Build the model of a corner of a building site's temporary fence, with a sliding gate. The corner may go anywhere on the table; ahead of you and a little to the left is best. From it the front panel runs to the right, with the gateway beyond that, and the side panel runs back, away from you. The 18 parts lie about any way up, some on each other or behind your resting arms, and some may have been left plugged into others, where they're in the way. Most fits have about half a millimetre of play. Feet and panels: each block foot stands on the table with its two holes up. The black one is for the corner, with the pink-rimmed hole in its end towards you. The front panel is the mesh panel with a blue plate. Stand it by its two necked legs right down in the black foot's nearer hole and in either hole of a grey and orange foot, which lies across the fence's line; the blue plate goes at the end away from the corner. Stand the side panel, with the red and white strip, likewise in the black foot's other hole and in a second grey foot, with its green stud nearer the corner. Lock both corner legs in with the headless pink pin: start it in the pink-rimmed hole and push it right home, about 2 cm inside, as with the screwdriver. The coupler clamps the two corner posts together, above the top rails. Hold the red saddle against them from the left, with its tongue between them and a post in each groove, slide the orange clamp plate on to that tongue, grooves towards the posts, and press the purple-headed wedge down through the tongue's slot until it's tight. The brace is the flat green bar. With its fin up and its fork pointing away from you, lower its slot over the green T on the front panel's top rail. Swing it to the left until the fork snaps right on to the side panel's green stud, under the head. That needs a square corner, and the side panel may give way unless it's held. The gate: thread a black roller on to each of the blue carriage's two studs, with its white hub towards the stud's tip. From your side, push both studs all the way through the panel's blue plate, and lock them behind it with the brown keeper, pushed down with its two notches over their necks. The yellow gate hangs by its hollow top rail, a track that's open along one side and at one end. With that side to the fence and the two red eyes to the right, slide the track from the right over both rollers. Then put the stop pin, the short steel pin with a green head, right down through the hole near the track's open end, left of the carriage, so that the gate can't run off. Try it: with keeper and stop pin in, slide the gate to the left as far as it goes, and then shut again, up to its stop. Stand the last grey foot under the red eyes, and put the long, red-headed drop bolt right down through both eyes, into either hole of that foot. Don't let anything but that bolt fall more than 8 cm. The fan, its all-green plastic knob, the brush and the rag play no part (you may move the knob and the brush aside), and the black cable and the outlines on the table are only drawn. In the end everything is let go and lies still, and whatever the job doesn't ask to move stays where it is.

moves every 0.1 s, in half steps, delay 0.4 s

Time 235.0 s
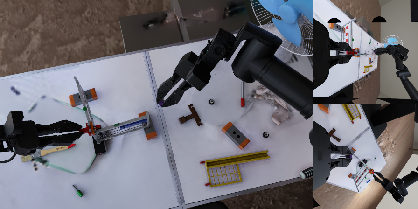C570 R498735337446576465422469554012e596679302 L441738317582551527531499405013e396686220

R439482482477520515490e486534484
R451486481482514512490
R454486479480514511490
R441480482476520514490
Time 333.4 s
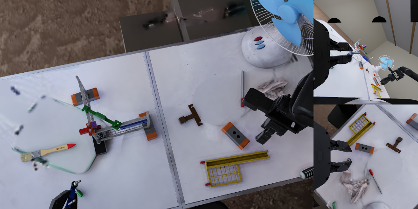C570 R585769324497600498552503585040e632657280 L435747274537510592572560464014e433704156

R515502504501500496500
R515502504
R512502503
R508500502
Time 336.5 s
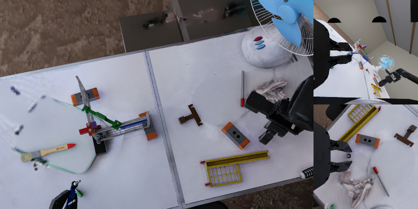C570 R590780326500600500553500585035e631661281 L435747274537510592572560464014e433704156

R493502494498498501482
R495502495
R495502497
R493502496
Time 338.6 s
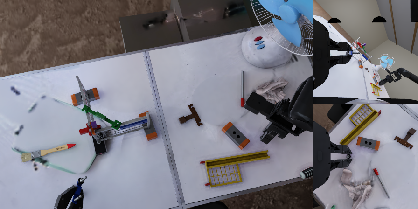C570 R590777324500600498553502585019e631659280 L441748277539513591572557461014e434705156

R464470509499496510490 L549492527497506495490
R463472509499494510490 L549494525497506495490
R448466503498492516490 L558498532493506496490
R436460506497492520490 L573494538493508494490
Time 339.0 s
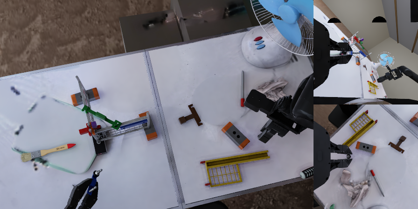C570 R585772323494600496551506586019e632657280 L452749283543517589572552455014e437707157

R459472508499494512490 L549492527497504495490
R458472510501494511490 L549494527495504495490
R444466502498494516490 L558498532493506496490
R433460503497492520490 L570492539493508494490
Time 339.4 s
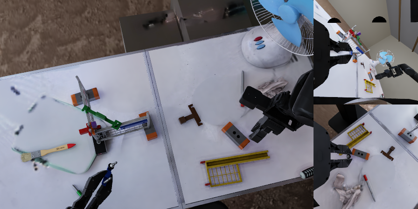C570 R575766321485598492546515588019e632656280 L462749289547520586572548450014e439709160

R457472507499494512490 L549492527497506495490
R455472507499494512490 L549492527497506495490
R445466504497494518490 L558498532493506496490
R435462503497492520490 L570492539493508494490
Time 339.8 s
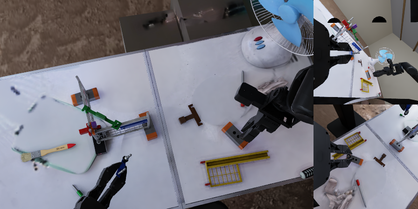C570 R565761320475596487540522589019e632656281 L473750295551523583572543445014e442712163

R457474505499494512490 L549490527497506495490
R455472507499494512490 L549492527495504495490e494512530
R447466505498494516490 L558498532493506496490e494514538
R434462505497492520490e490522508 L571492537493510494490
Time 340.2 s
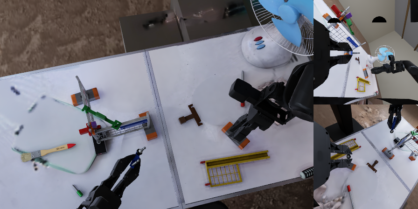C570 R555756319466592482533530590019e631657282 L483750300554525580571537440014e445716168

R459474508499496512490e493520504 L549494527497506495490
R458476501497496512490 L549498525495504497490
R449472497496494515490 L558502532493506496490e496512545
R436464500497492520490 L571492537493508494490e493514558
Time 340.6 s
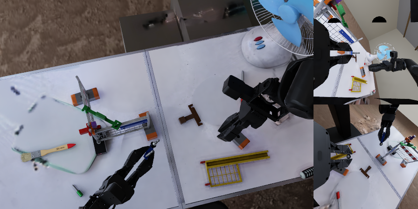C570 R545751317457587477525536590019e629658284 L493749306558527577570532436014e446719175

R459472506498496514490 L545498526495506497490
R457472507498496514490 L522494510
R445466504496494515490 L506500502
R437462502495492517490 L504498501e475498508
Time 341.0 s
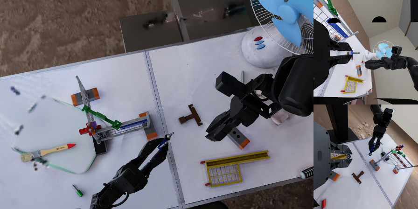C570 R535746315450582471517542589019e627662285 L504750312562529573569526432014e448721182

R459472506499496512490 L504498501e471496509
R467478508501498511490
R467478508499498510490 L504496499
R468478504497496510490 L502496501
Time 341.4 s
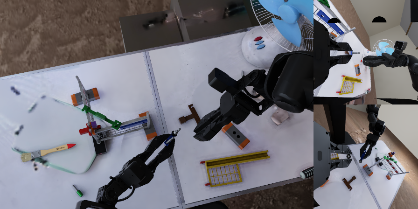C570 R525740314443574465508547588019e624665288 L508749314563529572568524431014e447722186

R473482507500498508490 L502496501
R479484509502498507490 L502496501e482498506
R483486508501500504490 L502496501e480496507
R487488509501500504490e494514500 L504496501
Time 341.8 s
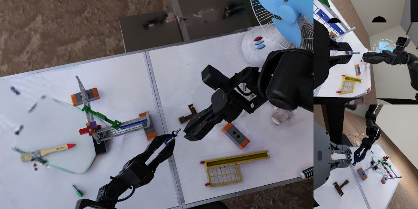C570 R518737313439569462502550587019e622667289 L508750314563529572568524430014e444722187

R489490510e494514500 L504496501
R490492506499500504490 L502496501
R490492506 L501496502
R490492508501500504490 L501496502
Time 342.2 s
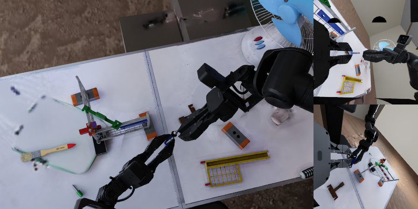C570 R514734313437566460498550586019e620669291 L508750314563529572568524431014e442721188

R492492506 L502496501
R498496508 L502496501
R500498508 L502496501
R500496508
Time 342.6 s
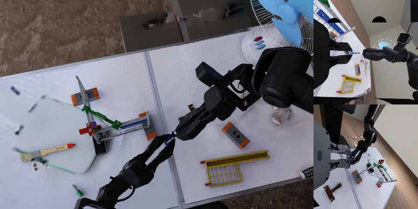C570 R512733313435564459497551586019e619671291 L508750314563529572568524430014e442721188

R500496506
R500496506
R500496506
R500498506
R500498506
R500498506
R500498506
R500498506
R500498506
R500498506
R499498504
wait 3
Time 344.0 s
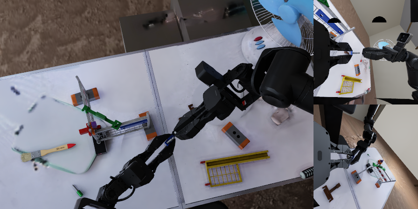C570 R511733313435564459496551586019e619671291 L508749314563529572568524430014e442721188

R494506498
R491510496502502501490
R493510496
R496508493
R495506495
R496508493
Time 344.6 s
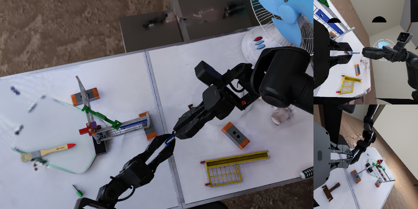C570 R511733314434564460497550586019e618671291 L508749314563529572568524430014e442721188

R496508493
R494508492
R494508492
R494508492
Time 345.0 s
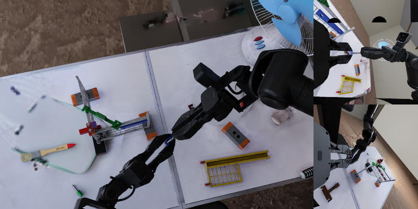C570 R510734313434564461497550587019e618672291 L508749314563529572568524430014e442721188

R496508493
R498506493
R498504493
R498504493
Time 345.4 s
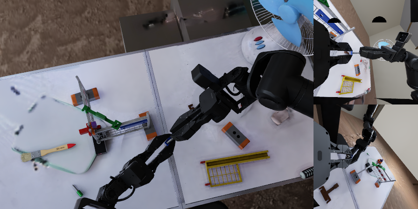C570 R508735313434564461497550587019e618673291 L508749314563529572568524430014e442721188

R497504495
R499504496
R499502496
R499502496
R499502498
R499502498
R499502498
R499502498
R499502498
hold
R497504497499500502509
R497506497
R495508497
R495508497
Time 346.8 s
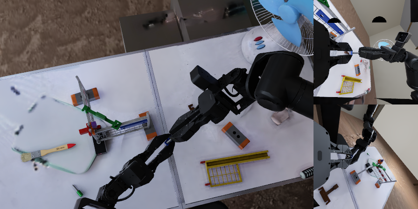C570 R508736312434564461497550586019e617673291 L508749315563529572568524431014e442721188

R495508497
R493508496
R495506497
R495506497
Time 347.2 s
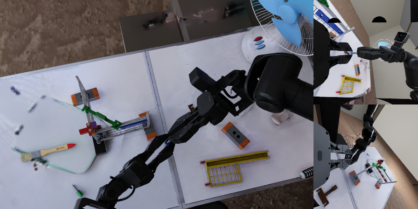C570 R507737311434563460496550586019e617674291 L508749315563529572568524430014e442721188

R493508494
R495506497
hold
hold
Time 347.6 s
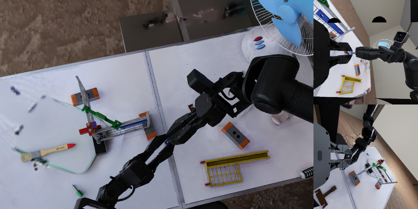C570 R506738310434564461497550586020e616675291 L508749315563529572568524431014e442721188

R500500500500500500514
R500500500500500500508
R500500500500500500505
hold
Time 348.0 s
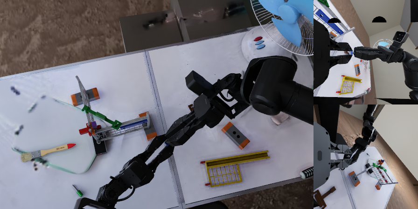C570 R505739310434564460497550586020e616676291 L508749314563529572568524430014e442721188

hold
hold
hold
hold
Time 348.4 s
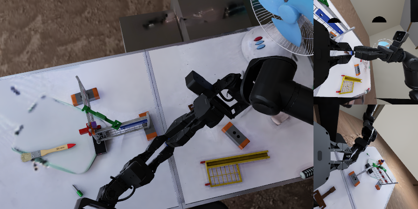C570 R505739310434563460496550586028e616675291 L508749314564529572567524430014e442721188

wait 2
R520482511 L494502500491498487490
R538466522 L485502500482496475490
R536474543512500495500 L479510501477494471490
R525494552520498493500 L479510501477494471490
R508514550525496492500 L479510501477496471490
R498530547528496489500 L479510501477496471490e493500502
R492538545530494489500 L479510501477494471490e491498502
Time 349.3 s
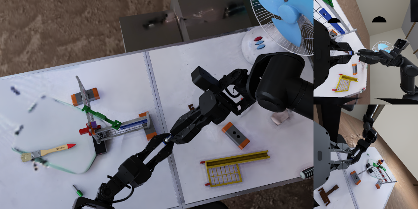C570 R509736313434564461497550587028e618673291 L507748315566526571571510430014e443722188

R490540547530492489500 L479510501479494472490
R489542549530494487500 L480508499479496472490
R490544553533494486500 L480510499477496471490
R494526530519496492500 L485508500486496482490
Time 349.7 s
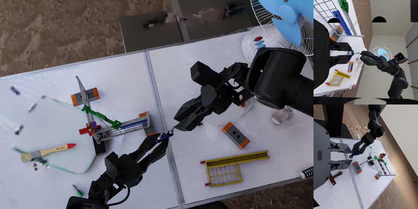C570 R512740324440575473498532595028e616672292 L503749315569522569572483433014e444722188

R492526529519496492500e483518502 L488508499486496482490e485498502
R494536548528496489500e478522505 L486506496482498475490e482498504
R491530527519496492500 L488512499485500486490
R497514503505498497500 L487508501486498484490
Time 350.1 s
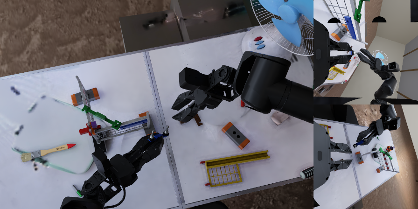C570 R511749334448585488496512599028e612675294 L500749315571518568569460439014e445722188

L485502502480496474490
L479506501477494469490
L477508500477494469490e491498504
L480510499477496469490e484498506
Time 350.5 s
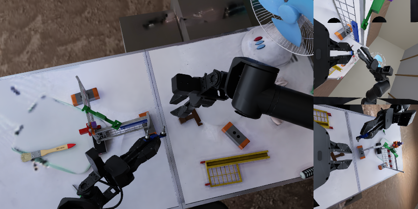C570 R510754340453588499494498600028e609678295 L497750315572515568563444446014e443722189

L480512499477496471490
L479508501477496471490
L479508503479496472490
L479508503479496472490
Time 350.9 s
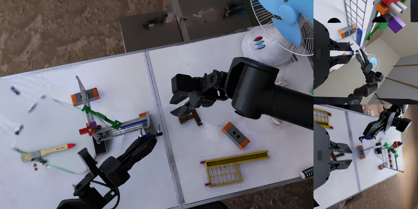C570 R510754340453588499494498600028e609678295 L494750315572509569549424458014e444722189

L479508503477494469490e490498506
L485506502486496482490e482496504
L490512497487500486490
L492504500486498482490
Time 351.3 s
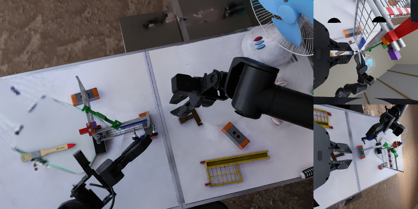C570 R510754341453588499494498600028e609678295 L490750315572504569532409472014e444722190

L485508500486496482490
L487506501486498482490
L488508499486498484490e487498503
L487504501486498482490e485496502
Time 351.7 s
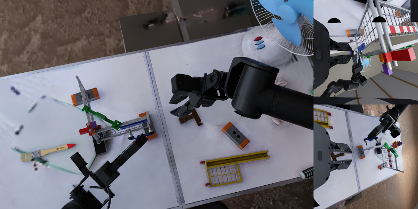C570 R510754341453588499494498600028e609678295 L487751316570501571518403483014e442722191

L492508498489498487490
L499508498495500495490
L501504498
hold
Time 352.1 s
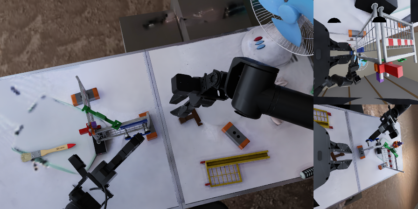C570 R510754341453588499494498600028e609678295 L485751316569498573504400493014e442722192

hold
hold
L501504502496500499509
L502504507493500496500
